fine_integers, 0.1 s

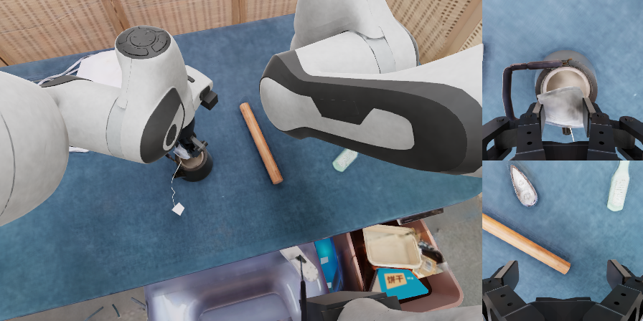R 429 -181 193, -3 -5 -100, -73 -68 5, 85. L 454 69 111, 1 0 -100, -73 -68 0, 34. Camera 140 5 747, 37 -8 -92, -19 -98 1
42916,-18117,19332,28310,-12358,-101,8484,45444,6918,11123,28779,-12593,150,3412

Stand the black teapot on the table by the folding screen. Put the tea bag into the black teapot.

42255,-19476,20007,28611,-12635,-111,8468,45621,6426,11224,28744,-12614,-12,5
